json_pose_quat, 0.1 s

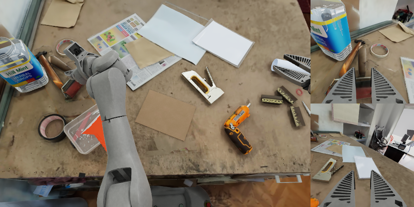R 602 -352 185, 76 49 -42, 61 -76 23, 46. L 684 406 62, 45 59 -67, 80 -61 0, 45. Camera 218 128 762, 40 -5 -92, -6 -100 3
{"right": {"position": [0.602, -0.352, 0.185], "rotation": [0.083, -0.772, -0.339, -0.531], "gripper": 0.046}, "left": {"position": [0.684, 0.406, 0.062], "rotation": [0.182, -0.819, -0.405, -0.364], "gripper": 0.045}}

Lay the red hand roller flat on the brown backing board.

{"right": {"rotation": [0.082, -0.772, -0.339, -0.531], "gripper": 0.047}, "left": {"position": [0.690, 0.415, 0.048], "rotation": [0.180, -0.820, -0.404, -0.363]}}
